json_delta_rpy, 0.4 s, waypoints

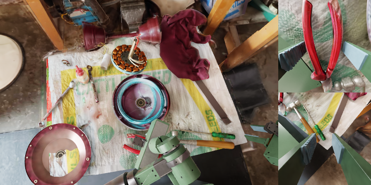R 337 -323 129, 30 31 -90, 71 -70 0, 33. L 339 17 14, 7 12 -99, 88 -47 1, 81. Camera 287 72 743, 34 -7 -94, -11 -99 4

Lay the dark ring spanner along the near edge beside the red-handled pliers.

{"right": {"position": {"x": 0.3, "y": -2.3, "z": -1.0}, "rotation": {"roll": -0.2, "pitch": 0.1, "yaw": 0.1}}, "left": {"position": {"x": -0.9, "y": 5.4, "z": 26.7}, "rotation": {"roll": 0.3, "pitch": 0.3, "yaw": -0.8}, "grip": 0.93}}
